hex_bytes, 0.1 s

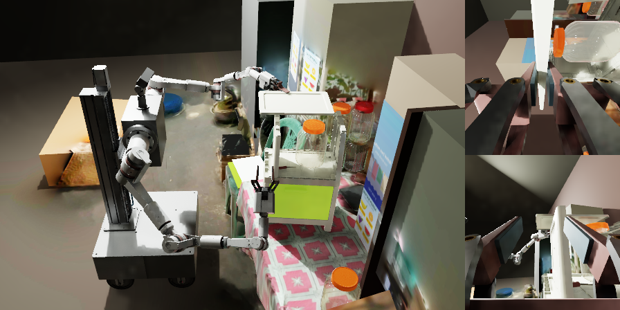R 139 1020 1393, 5 -63 77, 100 0 -7, 54. L 263 883 1833, 55 1 -84, 0 100 1, 10. Base. Head -7 35. Camera 1467, 0 56 83, 100 0 0

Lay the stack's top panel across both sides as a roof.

8008008008008008004D08287FE92D80A81581CFFF800800800800800
